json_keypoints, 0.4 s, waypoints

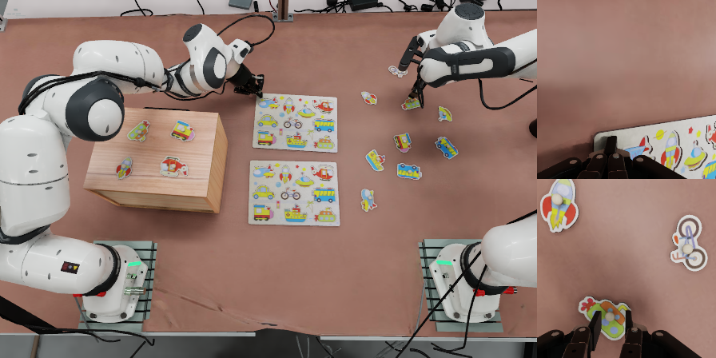R 595 -459 49, 0 -1 -100, 86 -51 0, 29. L 615 88 20, -1 -50 -86, -1 -86 50, 0. Camera -52 39 1041, 31 2 -95, 0 -100 -2
{"right": {"points": [595.2, -457.8, 169.2, 574.0, -446.4, 49.1, 616.0, -471.3, 49.3]}, "left": {"points": [615.6, 148.6, 123.3, 614.7, 79.3, 24.9, 614.8, 96.9, 14.6]}}

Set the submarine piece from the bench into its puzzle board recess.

{"right": {"points": [586.1, -460.1, 159.4, 564.0, -448.1, 39.5, 607.4, -471.1, 39.2]}, "left": {"points": [614.9, 147.7, 109.7, 613.7, 79.3, 10.5, 613.9, 96.7, 0.6]}}
